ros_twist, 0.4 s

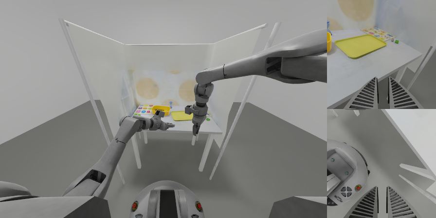R 386 -210 127, 7 -7 -100, 72 -69 10, 18. L 487 -48 124, 58 -65 -49, -67 -72 17, 22. Base. Camera -126 24 592, 89 0 -46, 0 -100 0

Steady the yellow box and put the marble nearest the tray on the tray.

right_twist: {linear: {x: 0.000, y: 0.000, z: 0.000}, angular: {x: 0.00, y: 0.00, z: 0.00}}
right_gripper: {position: 0.018}
left_twist: {linear: {x: 0.000, y: 0.000, z: 0.000}, angular: {x: 0.00, y: 0.00, z: 0.00}}
left_gripper: {position: 0.022}
cmd_vel: {linear: {x: 0.050, y: -0.014}, angular: {z: 0.052}}
